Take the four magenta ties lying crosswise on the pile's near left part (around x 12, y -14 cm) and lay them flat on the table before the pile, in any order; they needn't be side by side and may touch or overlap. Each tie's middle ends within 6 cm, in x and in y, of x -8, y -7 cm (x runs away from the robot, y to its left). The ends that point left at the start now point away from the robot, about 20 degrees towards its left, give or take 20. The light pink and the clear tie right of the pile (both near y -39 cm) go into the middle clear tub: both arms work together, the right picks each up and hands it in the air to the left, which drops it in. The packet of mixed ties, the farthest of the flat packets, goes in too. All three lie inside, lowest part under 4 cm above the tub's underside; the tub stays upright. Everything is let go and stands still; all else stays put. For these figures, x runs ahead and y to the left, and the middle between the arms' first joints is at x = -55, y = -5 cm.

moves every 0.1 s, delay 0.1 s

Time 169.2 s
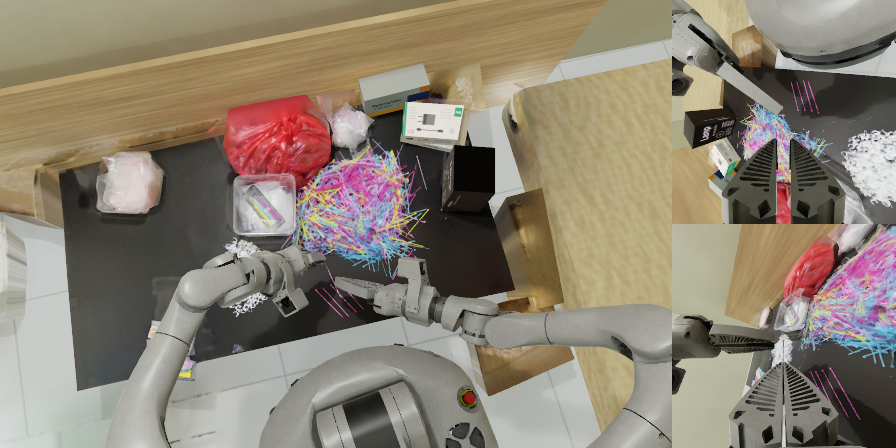C576 R501819292416545530552581525000e634724247 L491816304544586526422551464022e430704214

L500502500
L500502500
L500502499
L500502499
hold
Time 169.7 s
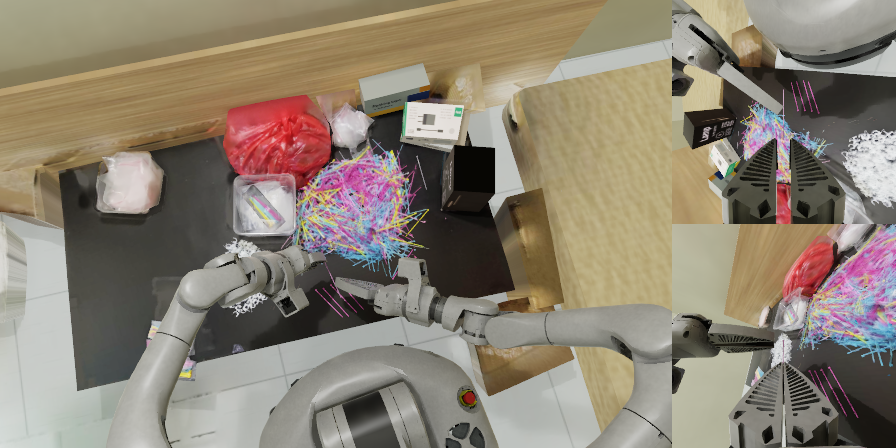C576 R501820291416545530553581525000e634724247 L491817304544586526422551464022e430705214

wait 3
L502504501
L504509502
L507514503
L508516504
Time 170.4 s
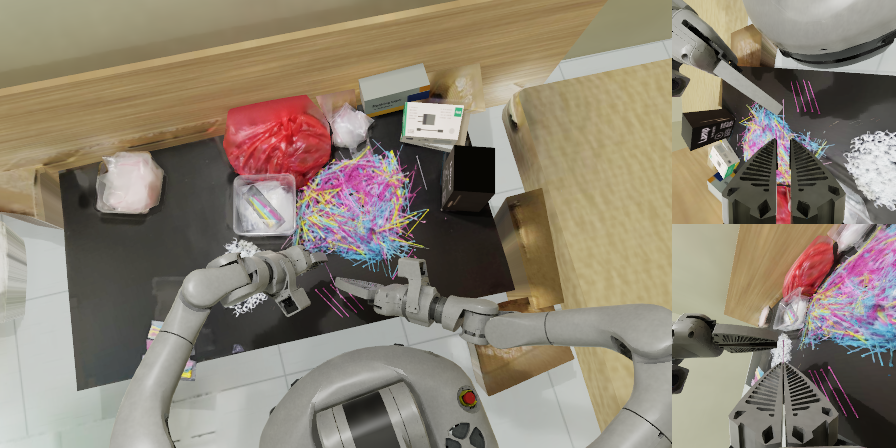C576 R501820291416545529553581525000e634724247 L493819305544586526422551465022e432706215

L507513503
L504509502
L501505502
L500502501
